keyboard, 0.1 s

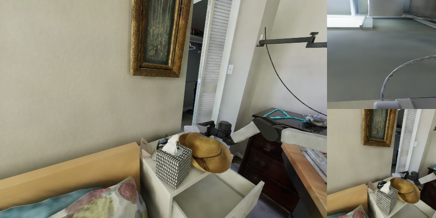R 280 450 883, -63 7 77, 5 100 -5, 71. Camera 482, 1 33 94, 100 -5 0

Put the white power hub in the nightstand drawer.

> a1 w2 x1
